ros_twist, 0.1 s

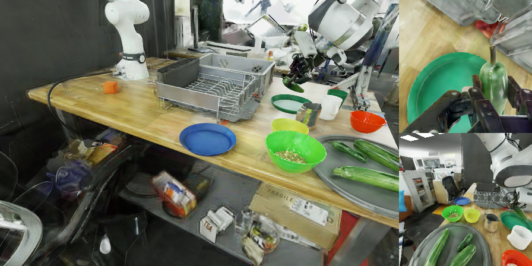R 800 -197 117, 49 21 -84, 83 -41 38, 35. Camera 193 541 407, 75 -39 -54, -45 -89 2

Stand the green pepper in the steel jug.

twist: {linear: {x: -0.148, y: 0.075, z: 0.101}, angular: {x: 1.11, y: -0.10, z: -0.17}}
gripper: {position: 0.000}
